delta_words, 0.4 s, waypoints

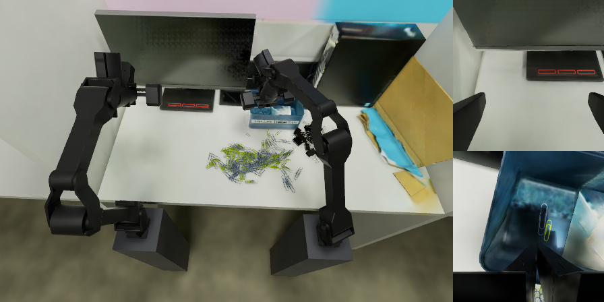R 142 720 624, -6 95 30, 98 0 21, 0. L -276 567 546, 1 67 74, 100 2 -4, 86. Camera 830, 0 86 51, 100 0 0

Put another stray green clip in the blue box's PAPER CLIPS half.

R left 29 down 4 near 71 tipaway 11 ccw 17 tipleft 4 L right 0 tipaway 0
